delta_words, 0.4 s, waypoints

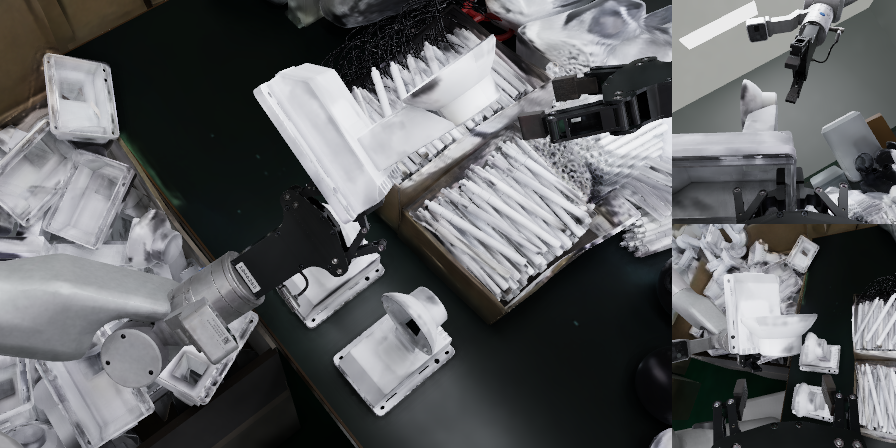R 165 420 296, -78 58 24, 54 43 73, 70. L 27 531 276, 81 -44 38, 57 45 -69, 8. Camera 882, 0 90 43, 100 0 0

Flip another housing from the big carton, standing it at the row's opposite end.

R left 48 down 32 away 17 cw 1 tipright 2 open 1 L right 1 down 2 near 1 tipaway 0 close 8
